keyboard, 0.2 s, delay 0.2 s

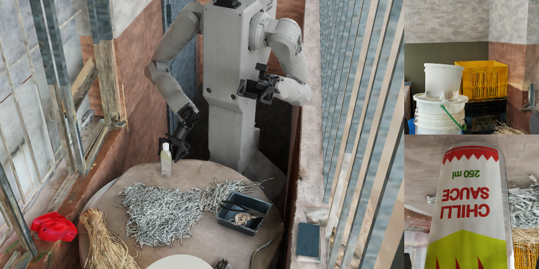R -152 1233 1627, -46 65 -61, 80 0 -60, 89. L 175 828 1466, -46 -23 -86, -88 0 48, 89. Camera 1336, 0 56 83, 100 0 0

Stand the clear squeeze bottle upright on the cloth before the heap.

R> d7 r1 w10
